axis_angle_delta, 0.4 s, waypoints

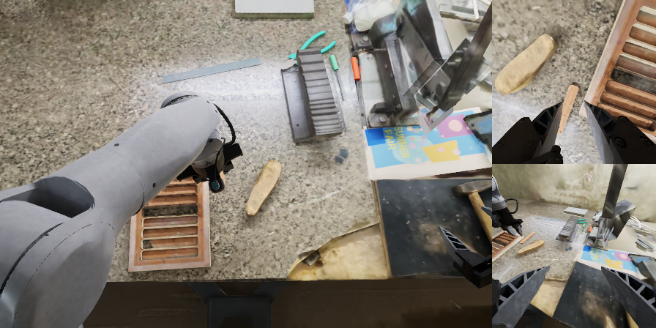R 248 -401 234, 76 28 -58, 36 -93 1, 82. L 404 27 49, 1 -9 -100, -36 93 -9, 34. Camera 159 -37 787, 34 -1 -94, -3 -100 0

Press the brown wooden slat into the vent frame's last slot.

left position: 4.7 -0.9 -0.6; rotation: 0.26 -0.02 -0.97 20.2; gripper: 3.4
